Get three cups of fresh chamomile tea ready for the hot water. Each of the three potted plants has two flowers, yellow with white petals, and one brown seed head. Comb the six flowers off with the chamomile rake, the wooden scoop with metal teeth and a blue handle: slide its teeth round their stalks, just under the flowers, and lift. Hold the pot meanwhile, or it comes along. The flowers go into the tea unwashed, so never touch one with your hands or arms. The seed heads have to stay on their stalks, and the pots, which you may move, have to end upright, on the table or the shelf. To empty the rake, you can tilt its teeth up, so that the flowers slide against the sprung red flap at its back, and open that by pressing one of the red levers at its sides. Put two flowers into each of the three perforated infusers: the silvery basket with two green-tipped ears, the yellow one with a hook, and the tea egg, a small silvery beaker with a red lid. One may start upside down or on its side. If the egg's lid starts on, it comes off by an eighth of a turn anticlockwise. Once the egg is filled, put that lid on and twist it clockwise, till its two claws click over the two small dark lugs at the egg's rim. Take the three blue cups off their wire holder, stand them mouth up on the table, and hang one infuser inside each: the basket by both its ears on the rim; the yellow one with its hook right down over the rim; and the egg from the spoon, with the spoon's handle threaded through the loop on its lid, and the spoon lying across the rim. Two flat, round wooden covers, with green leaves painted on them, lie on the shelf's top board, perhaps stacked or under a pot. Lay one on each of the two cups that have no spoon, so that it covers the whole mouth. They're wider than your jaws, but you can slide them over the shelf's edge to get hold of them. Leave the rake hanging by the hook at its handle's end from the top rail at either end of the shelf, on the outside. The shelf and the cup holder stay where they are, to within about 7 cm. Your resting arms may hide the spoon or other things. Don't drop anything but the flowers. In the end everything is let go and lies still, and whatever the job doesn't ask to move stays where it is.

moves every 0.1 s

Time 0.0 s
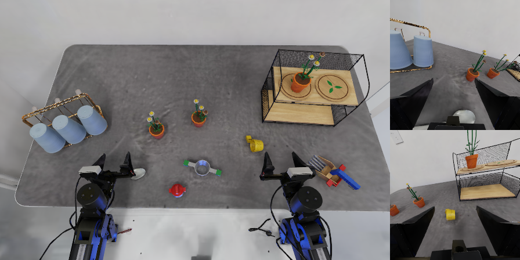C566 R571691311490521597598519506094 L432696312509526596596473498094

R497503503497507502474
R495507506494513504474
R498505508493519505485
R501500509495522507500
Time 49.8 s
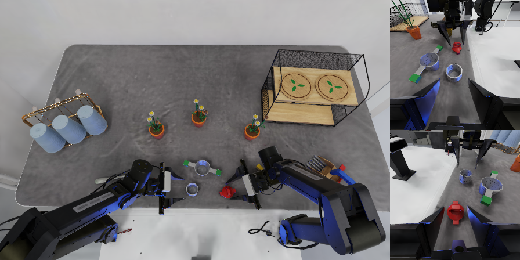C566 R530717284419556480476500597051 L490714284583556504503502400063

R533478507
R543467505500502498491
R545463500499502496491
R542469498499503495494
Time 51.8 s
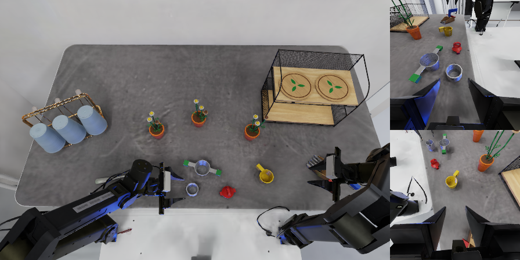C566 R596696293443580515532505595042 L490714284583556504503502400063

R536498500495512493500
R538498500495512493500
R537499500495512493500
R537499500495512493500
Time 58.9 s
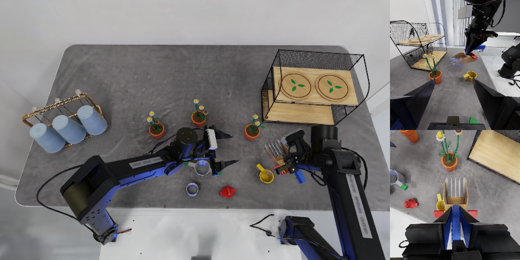C566 R574691305486594532593502537014 L535690314595527514515501401085

R468487510503513500490 L521512528501497494500
R468485511504513500490 L519515529500498495500
R468485511504513500490 L512518529500498496500
R468485512504513500490 L507523528500499497500
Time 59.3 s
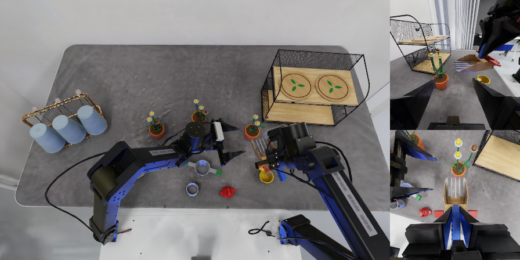C566 R560686307489593534596502527014 L542696325596522516517500401085

R471487511504513500490 L504524525
R482491509504510500490 L503516517
R494494507504507499490 L502513513500500498500
R501495506503504499490 L502512512
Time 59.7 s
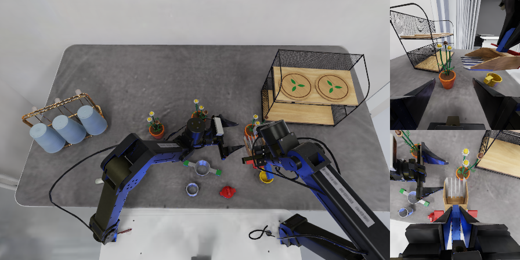C566 R553684308492593536598502519014 L543702331597520516517500401085

R502496506503503499490 L501515512
R502496506503502499490 L500513512
R502497506503502499490 L500510509
R502496506503501499490 L500509507
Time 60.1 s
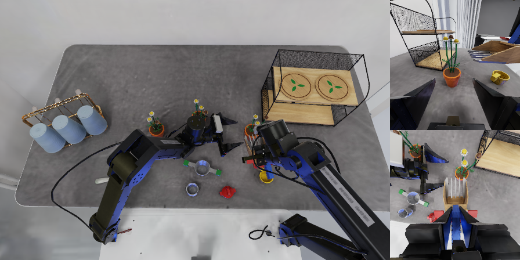C566 R554684308493593536599501517014 L543706335597519516517499401085

R501497505503501500490 L500509506500499499500
R500498504 L500509506
R500499502 L500509506
L500508506
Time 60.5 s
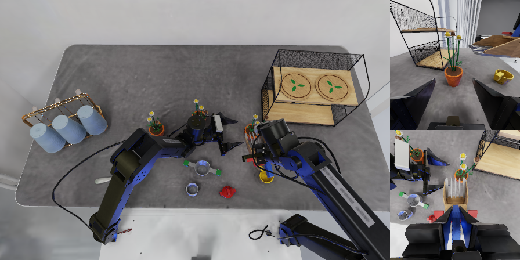C566 R554683309493592538599500517014 L544708337597518517517500401085

L499506504
L499505502
L500504501
L500504501
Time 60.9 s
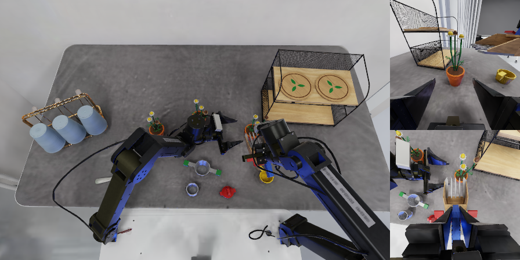C566 R554683310493592538599501517014 L543708338597518517517500402085

L499504500
L499504500
L499504500
L499503500
hold
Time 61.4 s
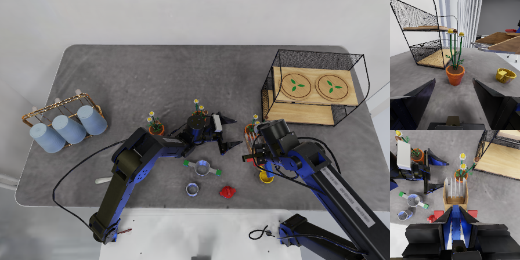C566 R554683309493592538599501516014 L543709338597519517517499402085

hold
hold
L512503502
L522504503
L521505502
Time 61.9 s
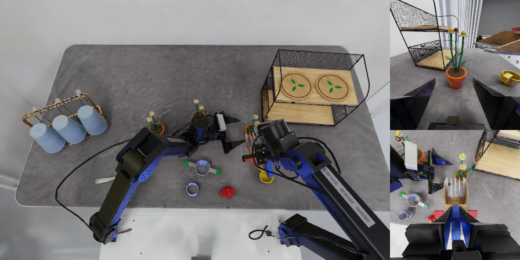C566 R554683309493592538599501516014 L548710339597518517518500402085

L518505500
L515505502
L514505502
L512505500
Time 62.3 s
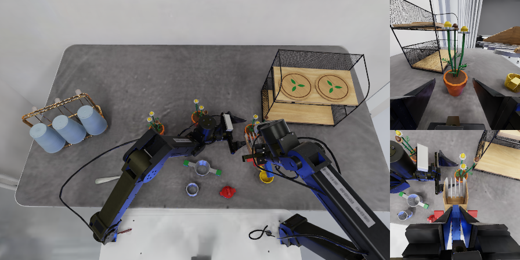C566 R554683309493592538599501516014 L553711340597518517518500402085

L509504500
L508503501
L508503501
L508503500
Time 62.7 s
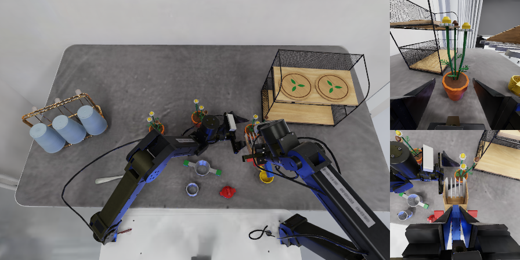C566 R554683309493592538599501517014 L556712340597518518518500402085

L509504499
L506503499
L503502499
L501501500
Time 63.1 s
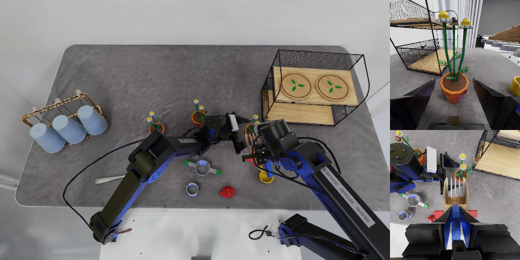C566 R554683309493592538599501517014 L558712340597518517518499402085

hold
hold
hold
hold
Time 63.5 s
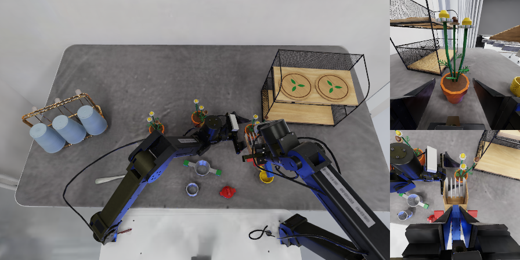C566 R554683309493592538599501517014 L558712340597519517518499402085

hold
hold
L501501500500500500460
L501501500500500500460
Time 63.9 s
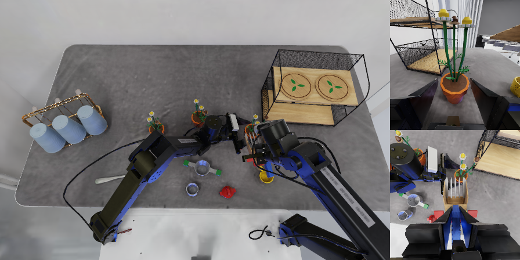C566 R554683309493592538599501517014 L558713340597519517518499402065

L500500500500500500460
L500500500500500500460
L500500500500500500460
L500500500500500500460
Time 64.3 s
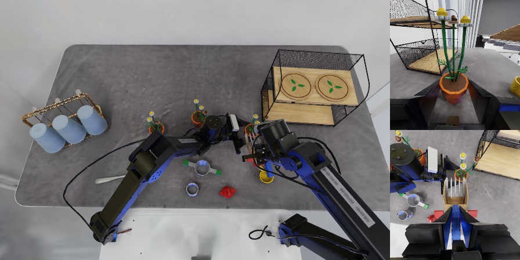C566 R554683309493592538599501517014 L558713340597519517518499402058

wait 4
R502500505501498500490
R504499510501497500490
R501498516501497501490
R497497519501497501490
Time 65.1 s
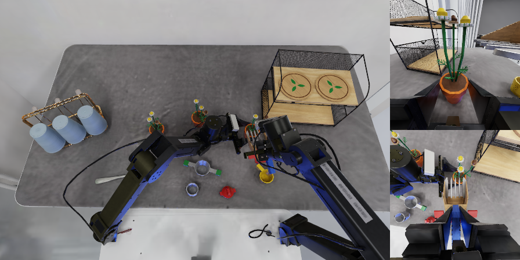C566 R555684313493592538598500518014 L558713340597519517518499402058

R494495521501497501490
R494495521
R496496514
R496496512
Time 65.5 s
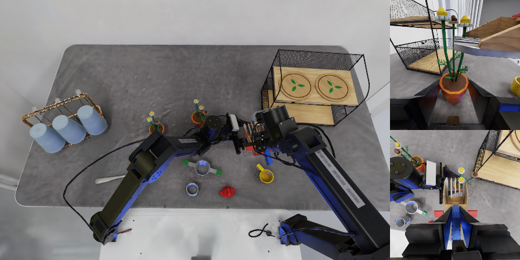C566 R554683319493592538598500519014 L558713340597519517518499402058

R496496513
R496497513
R497498509
R498497507
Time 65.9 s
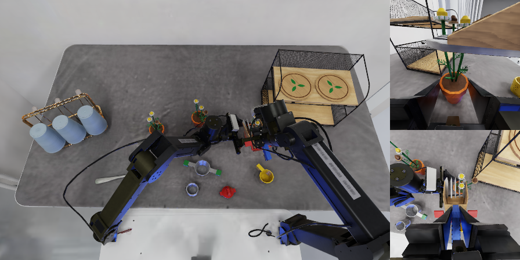C566 R553682323493592538598500519014 L558713340597519517518499402058

R497497508
R497497510
R497497510
R497497509
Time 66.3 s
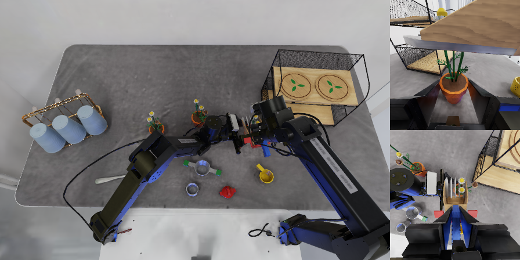C566 R552682326492592538598500519014 L558713340597519517518499402058

R498498507
R499498504
R499498503
R499498502
R499499502
R499499502
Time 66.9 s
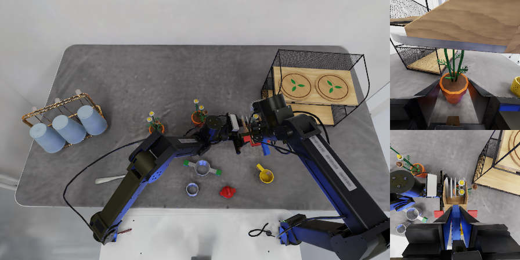C566 R552682327492592538598500520014 L558713340597519517518499402058

R499499501
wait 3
R499494500
R499489500
R500487499
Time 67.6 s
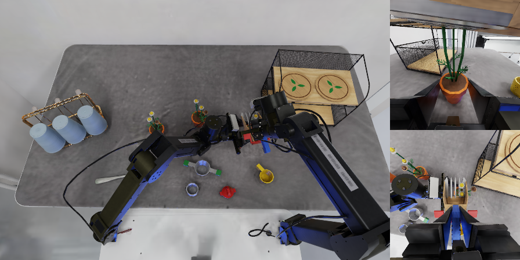C566 R552679328491592539598501520014 L558713340597519517518499402058

R501488498
R500483498
R501480498
R501488497
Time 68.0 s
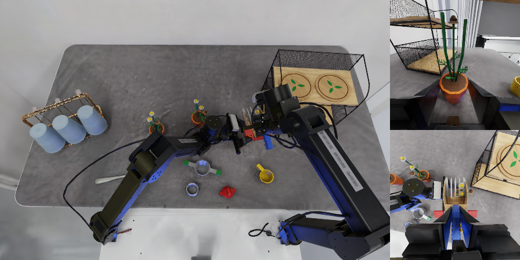C566 R552671328491591540598501520014 L558713340597519517518499402058

R501497496
R501503496
R500502498
R500501498
R500501498
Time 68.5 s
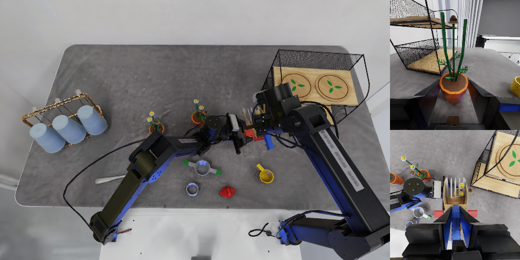C566 R552671327491592539598501520014 L558713340597519517518499402058

hold
hold
hold
L500500500500500500528
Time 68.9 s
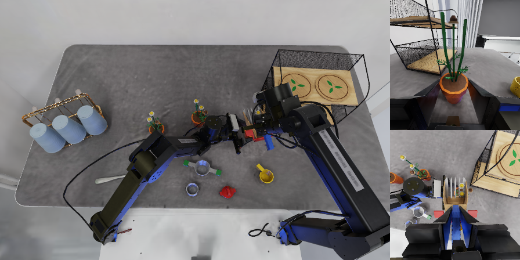C566 R552671327492592539598501520014 L558713340597519517518499402060

L500500500500500500528
L500500500500500500524
L500500500500500500505
hold
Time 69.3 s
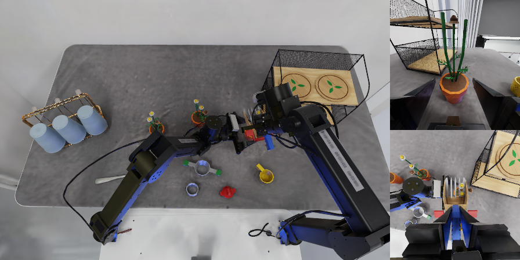C566 R552671327492592539598500520014 L558713340597519517518499402085

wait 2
L485497496
L471494493
L464487492
L478485497503500498500
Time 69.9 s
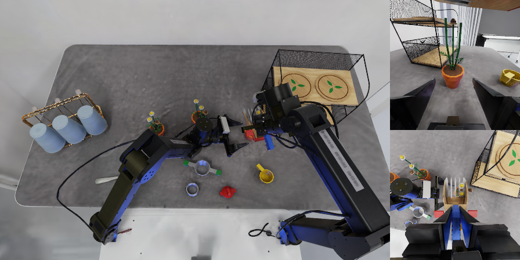C566 R552671327492592539598500520014 L548712338596520518519498402085

L485482488502501499500
L486478477501501501500
L484473473501501502500
L483474473500500504460
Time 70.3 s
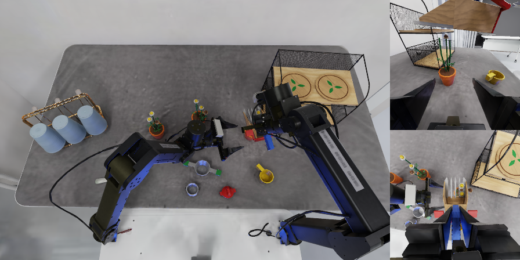C566 R552671327492592539598500520014 L542704330596522518518499402078

L482479472499500505460
L482481471499500506460
L489489482500500504460
R490502495504498502490 L488489482500500504460
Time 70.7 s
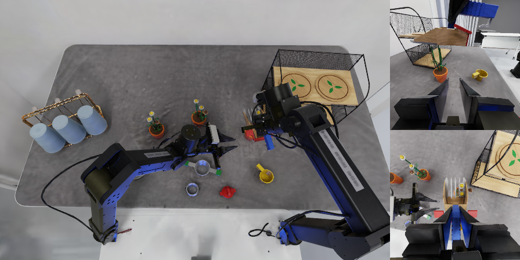C566 R552671327492592539598500520014 L536698321594528518519499402015

R480504490508496504490 L482488478499499505476
R473504488511495505490 L479481472499500505500
R483501496508497504490 L487487482500500503500
R483501497508498504490 L485491482499500504500
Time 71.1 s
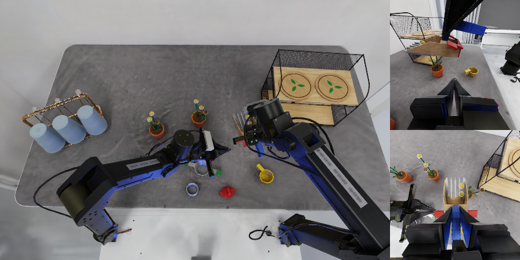C566 R544673323485587547596502526014 L529693313593533518519499402000

R479504493510497504490 L480491477499499506500
R473505489511495505490 L477485472499500506500
R483501496508497504490 L485490482500500504500
R483502496509498504490 L482496483499500504500
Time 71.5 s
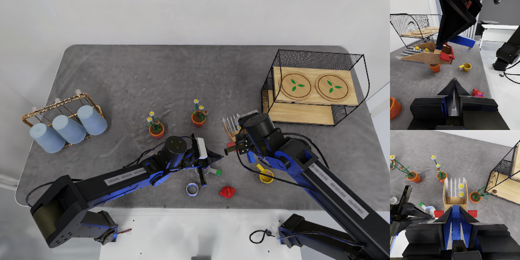C566 R536675319479581555595503532014 L522689305590539518520499402000

R479506493510497504490 L475497480499499505500
R473508489511495506490 L471493475499500505500
R483503496508497505490 L481495484500500504500
R483503497509498505490 L479503487500500503500
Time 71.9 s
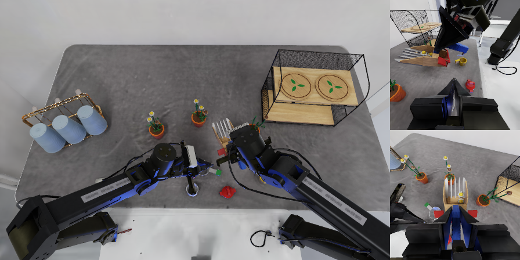C566 R529678315472574561592503538014 L513688298588544518521499402000

R479507494511497505490 L471508487500500503500
R473511489512495505490 L465508485500500502500
R482504495508498505490 L479503489
R482505496509498505490 L479507490500502501500
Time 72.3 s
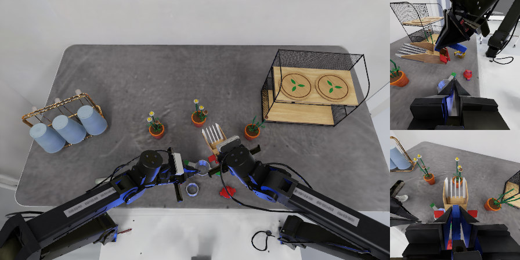C566 R521682311465566567590502544014 L503692294586546519522500402000

R479510494510497506490 L473510491
R477515491510496505490 L470513490500501501500
R482507495509497505490 L479508491
R485505497508498505490 L491502494
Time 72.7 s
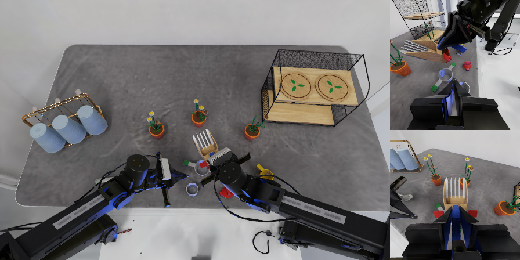C566 R514688308459557571587502549014 L494696292586548519522500402000

R486505497508498504490 L498498497
R487506496507498503490 L500497498
R489503497506498503490 L500497498
R491502498505499503490 L501496498
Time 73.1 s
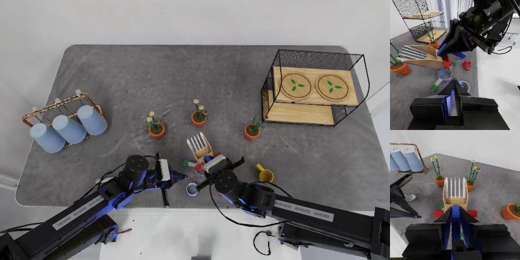C566 R509691306455552573585501552014 L493696291586548519522500402000

R493502498504499503490 L501497498
R494502499503499502490 L500498499
R494502499503499502490 L500498500
R494502498504499502490
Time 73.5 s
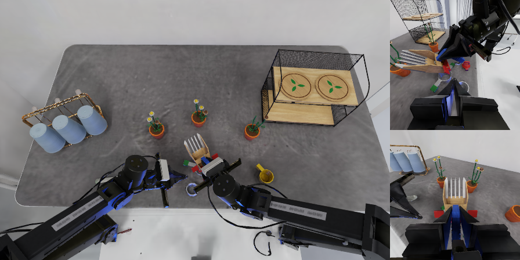C566 R507693305453549574585501553014 L493696291586547518521500402000

R495502498504499502490
R498499500502500502490
R500498501
R500498501
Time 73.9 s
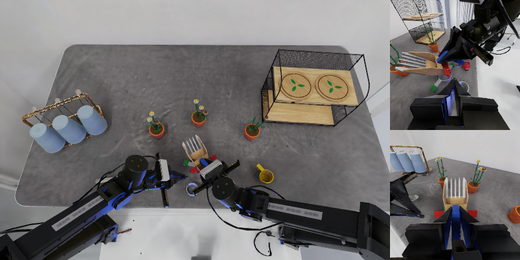C566 R506693305452547574584500554014 L493696291586547518521500402000

hold
hold
hold
hold
hold
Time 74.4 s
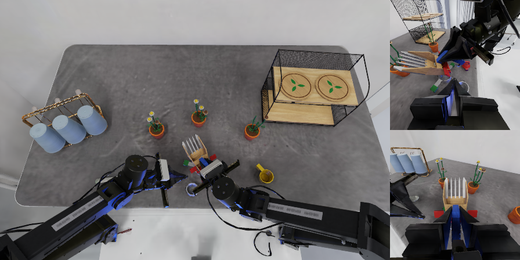C566 R506693305452546575584501554014 L493696291586547518521500402000

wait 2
R500506500 L504505501
R499510501501500499490 L508509502
R498513501 L510512504
R498512501 L510511505
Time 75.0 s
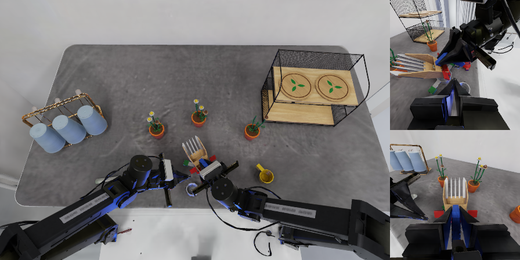C566 R505697305452546575584500554014 L496699292586548517520500402000

R498507501 L511508507
R499503501 L512505508
L508502510
L503499512
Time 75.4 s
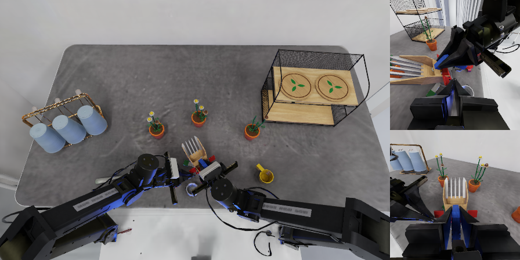C566 R505698305452545575584500554014 L499702294586548518520499402000

L498499511
L496500510
L497501507
L498502505
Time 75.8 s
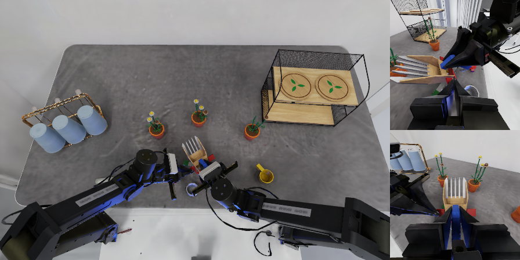C566 R505698305452546575584500554014 L498702297586547518521499402000

L497504505
L497504506
L497504506
L497505505
